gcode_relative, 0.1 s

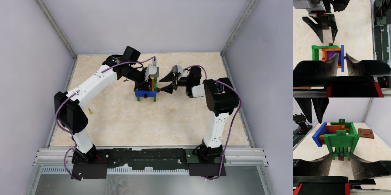R 386 -85 123, 4 100 0, 100 -4 0, 58. L 312 -17 209, -3 -77 -64, -100 4 0, 25. Camera -108 -19 862, 48 3 -88, 0 -100 -3

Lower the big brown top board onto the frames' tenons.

T1 G91 G1 X0.0 Y0.0 Z0.0 A0.0 B0.0 C0.0 S58.0
T2 G91 G1 X0.0 Y3.3 Z7.1
